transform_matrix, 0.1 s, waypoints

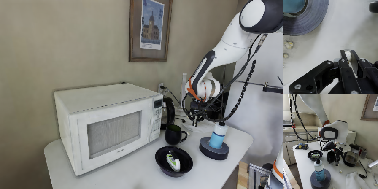R 392 -319 112, 2 -1 -100, 91 41 1, 14. Camera 173 548 544, 59 -76 -28, -78 -62 4
matrix: -0.408 0.913 0.015 0.392 0.913 0.408 -0.012 -0.319 -0.017 0.009 -1.000 0.112; gripper: 0.014

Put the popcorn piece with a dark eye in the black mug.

matrix: -0.678 0.735 -0.007 0.440 0.735 0.678 0.005 -0.232 0.008 -0.002 -1.000 0.149
